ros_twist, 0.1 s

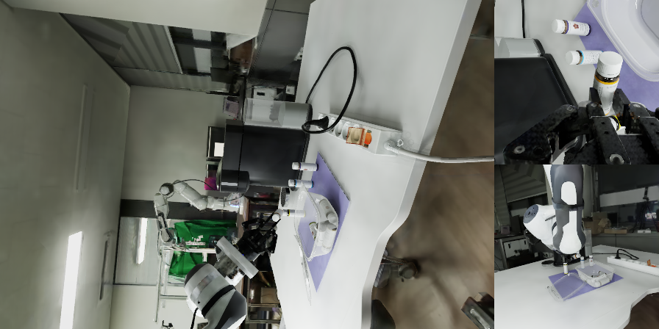R 709 51 122, 47 -60 -65, -49 43 -76, 21. Camera 26 -475 310, 89 45 -10, -6 -11 -99

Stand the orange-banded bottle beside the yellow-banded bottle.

twist: {linear: {x: 0.076, y: 0.097, z: 0.001}, angular: {x: -0.78, y: 0.83, z: 0.80}}
gripper: {position: 0.000}
